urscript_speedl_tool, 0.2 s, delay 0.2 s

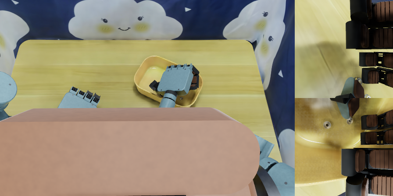R 140 825 463, 43 90 -7, -61 23 -76, 19, tips -72 -80 102, -72 -107 109, -50 -117 107, -14 -82 62, 5 -92 54. L -202 811 350, -31 94 16, 1 -16 99, 8, tips -70 85 97, -68 105 103, -43 108 98, -12 82 60, 8 91 52. Camera 846, 1 90 44, 100 -1 0

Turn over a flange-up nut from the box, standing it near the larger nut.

speedl(in_tool([0.000, 0.000, 0.000, 0.00, 0.00, 0.00]), a=5) # right
rq_move(221) # right
set_thumb([0.000, 0.000, 0.000]) # right
set_index([0.000, 0.000, 0.000]) # right
set_middle([0.000, 0.000, 0.000]) # right
set_ring([0.000, 0.000, 0.000]) # right
set_little([0.000, 0.000, 0.000]) # right
speedl(in_tool([0.000, -0.006, 0.013, 0.00, 0.00, 0.00]), a=5) # left
rq_move(243) # left
set_thumb([0.000, 0.000, 0.000]) # left
set_index([0.000, 0.000, 0.000]) # left
set_middle([0.000, 0.000, 0.000]) # left
set_ring([0.000, 0.000, 0.000]) # left
set_little([0.000, 0.000, 0.000]) # left
